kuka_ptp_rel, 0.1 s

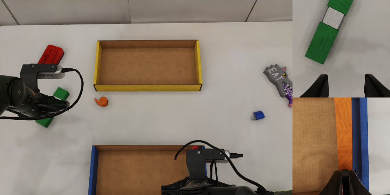R joints 85 87 -37 -23 55 99, 88 -121 90, 26 -12 -96, -1 -99 12, 6. L joints -8 85 -47 1 46 -7, 271 271 127, 18 0 -98, -1 -100 0, 36. Camera -9 -11 857, 40 2 -92, 0 -100 -2

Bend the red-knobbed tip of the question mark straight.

R: PTP_REL {A1 -0.01, A2 0.77, A3 0.41, A4 -0.41, A5 -1.10, A6 0.65}
R: GRIP(0.0)
L: GRIP(37.1)
